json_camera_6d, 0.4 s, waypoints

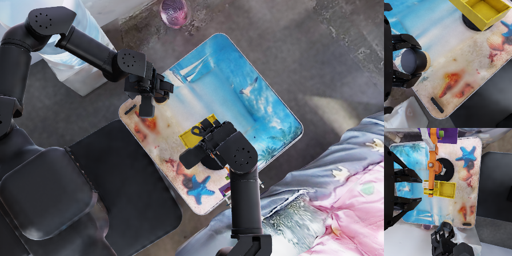R 58 14 1215, -11 -9 99, -62 -78 -13, 32. L -121 -125 1416, 18 24 95, -98 -1 19, 53. Camera 1497, 0 -12 -99
{"right": {"position": [0.058, 0.014, 1.215], "rotation": [-0.781, 0.624, -0.029, -0.615, -0.777, -0.133], "gripper": 0.032}, "left": {"position": [-0.121, -0.125, 1.416], "rotation": [-0.051, 0.971, -0.236, -0.982, -0.005, 0.190], "gripper": 0.053}}

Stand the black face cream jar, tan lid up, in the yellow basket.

{"right": {"position": [0.038, 0.020, 1.181], "rotation": [-0.783, 0.622, 0.015, -0.601, -0.749, -0.278], "gripper": 0.052}, "left": {"position": [-0.114, -0.113, 1.392], "rotation": [-0.055, 0.920, -0.387, -0.970, 0.043, 0.241], "gripper": 0.011}}
